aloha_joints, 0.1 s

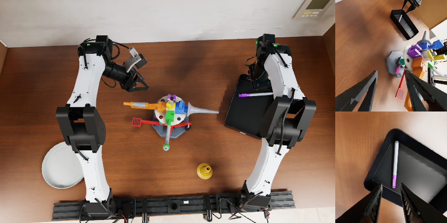R joints -10 130 114 -68 13 75, 454 -364 94, 7 -22 -97, -100 -8 -5, 37. L joints -2 132 123 -82 48 55, 439 103 169, -6 -75 -66, -83 -33 44, 55. Camera 30 31 903, 37 -2 -93, -5 -100 0
[-0.039, 2.306, 2.155, -1.430, 0.843, 0.966, 0.59, -0.171, 2.274, 1.995, -1.191, 0.219, 1.315, 0.40]

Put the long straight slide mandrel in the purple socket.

[-0.039, 2.307, 2.155, -1.430, 0.843, 0.966, 0.59, -0.201, 2.302, 1.930, -1.137, 0.269, 1.338, 0.41]
